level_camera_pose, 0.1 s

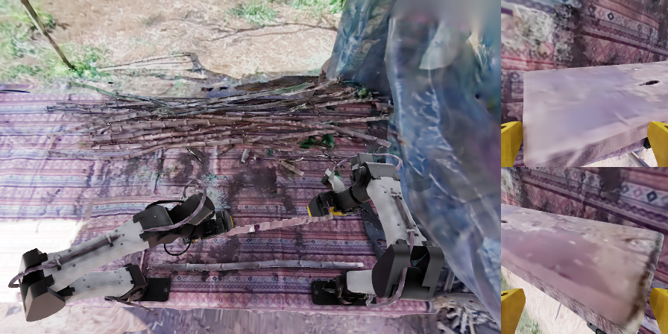R 238 804 309, -53 85 -6, 82 52 23, 94. L -103 810 255, 40 88 24, 88 -45 17, 94. Camera 957, 1 86 51, 100 -1 0
R560701327447585494582552523094 L474703314540588524588455517094

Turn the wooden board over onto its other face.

R550699332437574479574566511094 L482698314557582500580444520093
